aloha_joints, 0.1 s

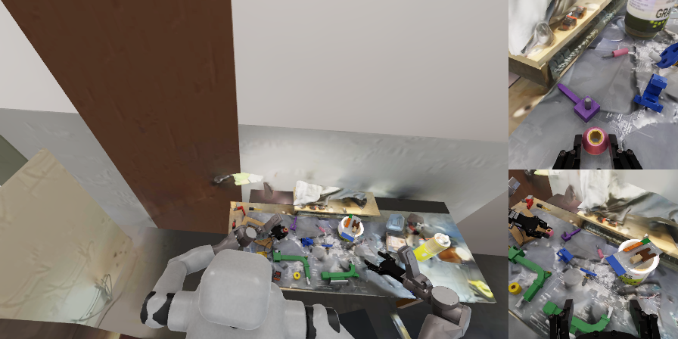R joints -73 49 84 -98 46 17 73, 268 -530 255, 70 44 -57, 53 -85 0, 70. L joints -38 11 68 -79 -37 27 -4, 464 -186 41, 40 -77 -50, -88 -47 1, 31. Camera -102 -39 1193, 65 4 -76, 8 -100 2
[-0.672, 0.188, 1.187, -1.378, -0.639, 0.472, -0.067, 0.45, -1.276, 0.848, 1.469, -1.705, 0.804, 0.296, 1.270, 1.00]

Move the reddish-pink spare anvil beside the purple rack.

[-0.677, 0.178, 1.196, -1.346, -0.631, 0.449, -0.081, 0.26, -1.276, 0.848, 1.469, -1.705, 0.804, 0.296, 1.270, 1.00]
